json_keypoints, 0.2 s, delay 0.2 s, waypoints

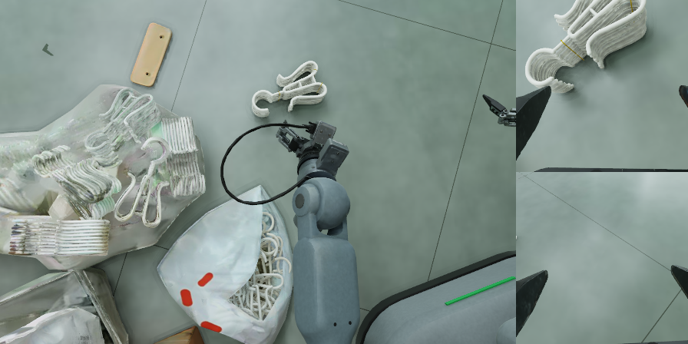R 428 -217 244, 82 11 -57, 12 -99 -1, 101. L 513 200 135, 57 -21 -79, -63 -73 -26, 101. Camera 394 368 1111, 6 -3 -100, -38 -93 0
{"right": {"points": [329.7, -230.2, 311.8, 420.1, -157.1, 244.3, 435.2, -277.5, 243.1]}, "left": {"points": [444.5, 225.3, 230.2, 474.7, 155.7, 119.2, 551.2, 244.5, 150.8]}}

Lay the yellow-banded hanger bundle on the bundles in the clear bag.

{"left": {"points": [518.3, 208.1, 243.5, 515.3, 162.2, 117.2, 618.3, 215.0, 153.8]}}
